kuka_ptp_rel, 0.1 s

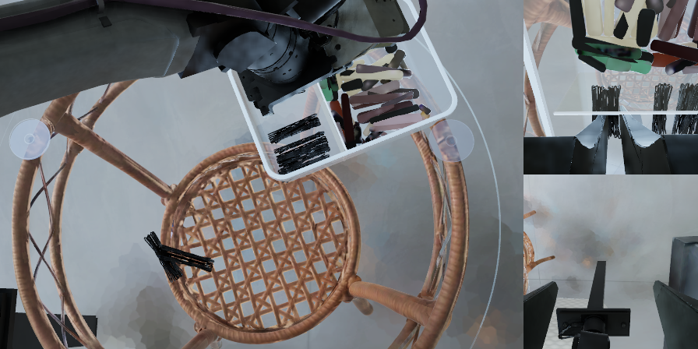R joints -10 85 111 -86 -5 -10, 275 -439 323, 50 0 -87, 2 -100 1, 87. L joints -57 126 95 -40 3 11, 254 13 22, 14 -30 -95, -92 -38 -2, 10. Camera 13 -29 700, 21 9 -97, 2 -100 -9

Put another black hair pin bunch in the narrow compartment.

L: PTP_REL {A1 0.01, A2 -0.34, A3 0.09, A4 -0.18, A5 0.15, A6 0.20}
L: GRIP(24.9)
